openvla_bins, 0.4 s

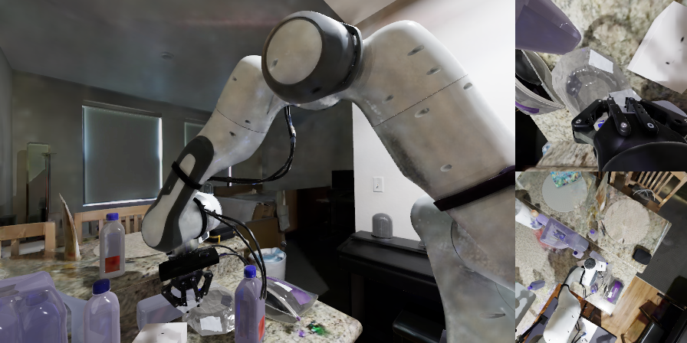R -177 378 568, 15 99 5, -90 16 -41, 25. Camera 406, -2 -100 1

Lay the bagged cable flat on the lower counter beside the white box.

128 136 127 128 128 129 1
